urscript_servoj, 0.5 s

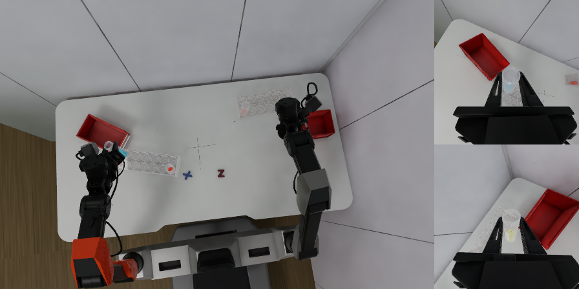R joints 5 128 -109 32 -34 52, 516 -365 173, 62 -49 -61, -75 -61 -26, 29. L joints -3 102 -72 8 2 -24, 439 311 189, 82 3 -58, 24 -93 28, 30. Camera 223 -9 1245, 17 -4 -98, -12 -99 2
servoj([0.0924, 2.2258, -1.9038, 0.5574, -0.5913, 0.9079]) # right
rq_move(181) # right
servoj([-0.0490, 1.7803, -1.2615, 0.1324, 0.0418, -0.4127]) # left
rq_move(180) # left

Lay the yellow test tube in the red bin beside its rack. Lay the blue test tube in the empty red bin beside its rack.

servoj([-0.0507, 2.2698, -2.1027, 0.9347, -0.4104, 1.1801]) # right
rq_move(207) # right
servoj([0.0333, 2.0227, -1.7013, 0.5252, 0.0322, -0.6723]) # left
rq_move(207) # left
